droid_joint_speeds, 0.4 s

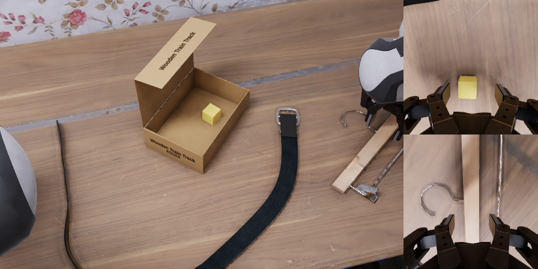R joints -22 23 7 -124 -5 147 -1, 543 -399 60, -1 0 -100, -83 -56 1, 51. L joints 10 27 4 -123 -4 149 71, 550 388 31, -1 -1 -100, -99 14 1, 64. Camera 20 115 871, 58 -14 -80, -24 -97 0

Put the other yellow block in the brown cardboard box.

[0.00, 0.00, 0.00, 0.00, 0.00, 0.00, 0.00, 0.40, -0.02, 0.00, 0.02, 0.01, 0.02, -0.02, -0.03, 0.90]
